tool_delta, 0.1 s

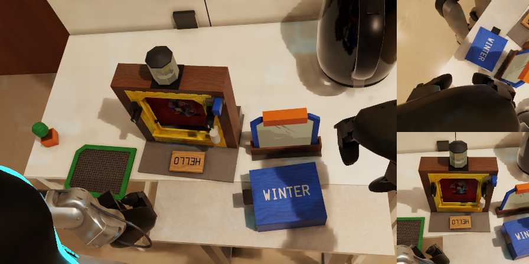R 118 521 210, -30 94 -19, -49 2 87, 33, tips -30 63 127, -28 104 123, -56 44 54. L -311 696 260, -48 32 82, 25 94 -22, 27, tips 7 67 131, 3 101 133, 43 41 59. Camera 708, -17 86 48, 98 20 0

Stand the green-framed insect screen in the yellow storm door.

R500500500500500500496t500500500i500501500m500500500 L500500500500500500507t500501500i500499500
